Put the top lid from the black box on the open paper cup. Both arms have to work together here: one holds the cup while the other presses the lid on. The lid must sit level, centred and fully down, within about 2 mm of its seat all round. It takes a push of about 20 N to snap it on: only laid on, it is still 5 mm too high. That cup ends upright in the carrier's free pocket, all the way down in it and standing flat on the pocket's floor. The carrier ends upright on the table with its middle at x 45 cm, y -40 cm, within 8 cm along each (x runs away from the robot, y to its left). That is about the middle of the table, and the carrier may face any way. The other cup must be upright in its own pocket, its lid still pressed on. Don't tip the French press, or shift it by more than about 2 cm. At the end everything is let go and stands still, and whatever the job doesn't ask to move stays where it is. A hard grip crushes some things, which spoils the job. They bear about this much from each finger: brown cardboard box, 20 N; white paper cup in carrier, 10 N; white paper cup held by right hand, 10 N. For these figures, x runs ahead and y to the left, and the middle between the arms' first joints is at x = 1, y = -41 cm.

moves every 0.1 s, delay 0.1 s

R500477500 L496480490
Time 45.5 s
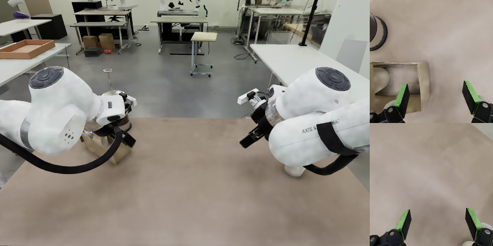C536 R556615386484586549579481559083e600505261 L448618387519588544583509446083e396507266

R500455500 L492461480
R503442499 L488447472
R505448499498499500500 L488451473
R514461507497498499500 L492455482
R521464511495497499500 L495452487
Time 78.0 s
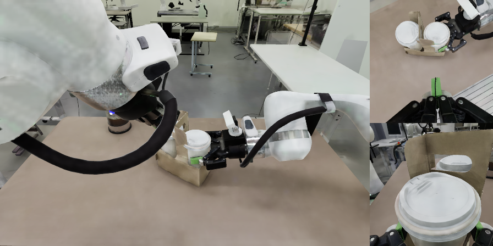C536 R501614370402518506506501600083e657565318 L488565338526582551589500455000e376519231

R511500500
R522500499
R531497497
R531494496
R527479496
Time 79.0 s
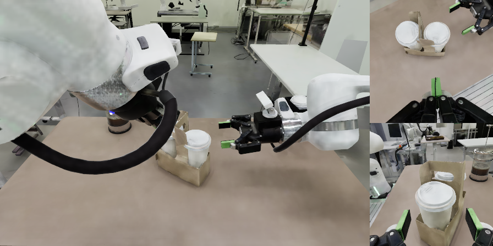C536 R524596370402518507507500600083e665546293 L488565338526582551589500455000e376519231

R496505497
R498502500
hold
hold
hold
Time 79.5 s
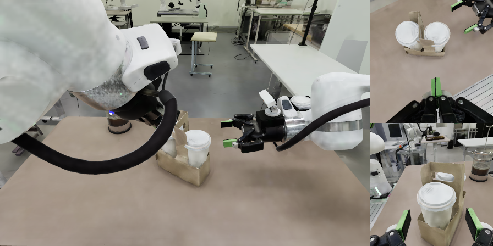C536 R524596369402518506506500600083e666545291 L488565338526582551589500455000e376519231

hold
hold
hold
hold
hold
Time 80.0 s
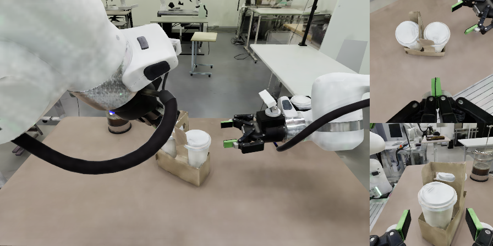C536 R524596369402518506506500600083e666545291 L488565338526582551589500455000e376519231

hold
hold
L500500500500500500540
L500500500500500500540
L500500500500500500540
L500500500500500500540
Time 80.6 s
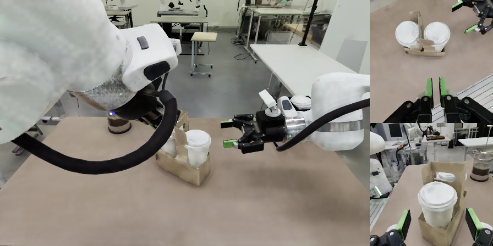C536 R524596369402518506506500600083e666545291 L488565338526582551589500455018e376519231

L500500500500500500540
L500500500500500500540
L500500500500500500540
L500500500500500500531
L500500500500500500522
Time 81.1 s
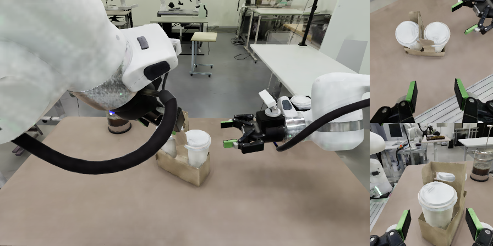C536 R524596369402518506506500600083e666545291 L488565338526582551589500455066e376519231

L500500500500500500512
hold
hold
hold
hold
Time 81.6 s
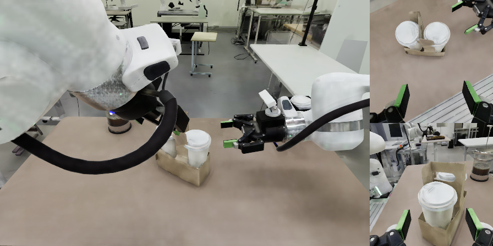C536 R524596369402518506506500600083e666545291 L488565338526582551589500455083e376519231

hold
hold
hold
hold
hold
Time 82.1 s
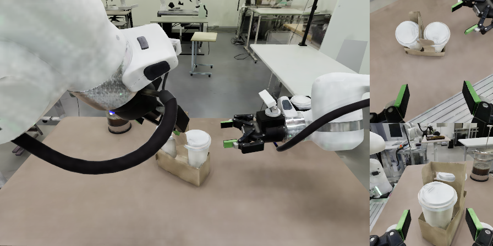C536 R524596369402518506506500600083e666545291 L488565338526582551589500455083e376519231

hold
hold
hold
hold
hold
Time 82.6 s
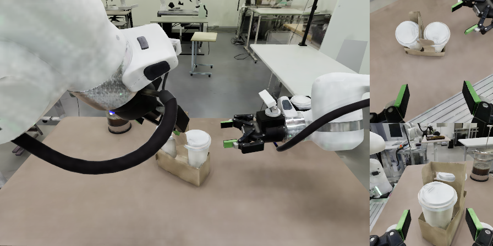C536 R524596369402518506506500600083e666545291 L488565338526582551589500455083e376519231

done
